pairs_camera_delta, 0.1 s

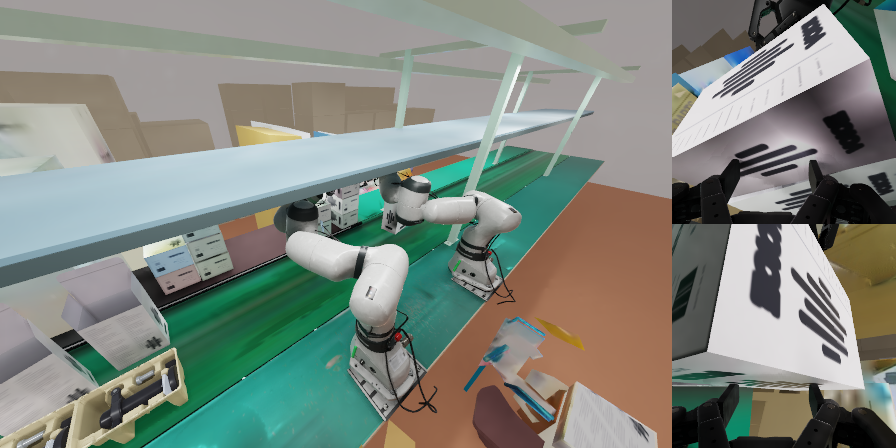R 98 -289 1439, -82 29 50, -36 -93 -5, 70. L -32 -234 1366, 48 -2 88, 52 81 -26, 71. Camera 790, 1 -85 -53

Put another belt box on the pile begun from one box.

R: position x=-22 y=+16 z=-13 rotation rx=-1.3 ry=-2.5 rz=-0.6 grip=-1 | L: position x=+19 y=-2 z=+5 rotation rx=+0.6 ry=+1.2 rz=-1.0 grip=-1
